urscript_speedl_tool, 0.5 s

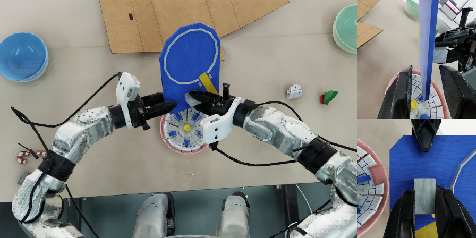R 34 689 203, -83 37 42, -6 -80 60, 18. L -20 683 197, 91 20 36, 40 -58 -71, 29. Camera 826, 0 98 22, 100 0 0

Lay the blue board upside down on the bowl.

speedl(in_tool([0.000, 0.000, 0.000, 0.00, 0.00, 0.00]), a=5) # right
rq_move(255) # right
speedl(in_tool([-0.001, 0.000, 0.011, 0.00, 0.00, 0.00]), a=5) # left
rq_move(173) # left
